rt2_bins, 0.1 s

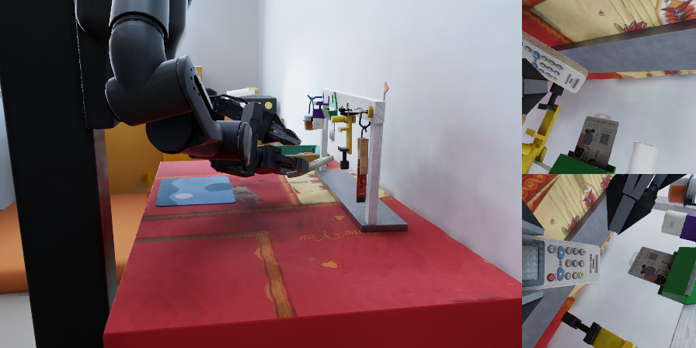R 320 -42 86, 87 37 -33, 47 -83 31, 53. L 334 46 140, 77 -53 -36, 43 1 90, 0. Camera 73 -1070 334, 15 96 -24, 99 -15 0

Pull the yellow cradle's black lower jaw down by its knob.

0 130 125 131 120 118 135 226 127 128 123 143 124 126 219
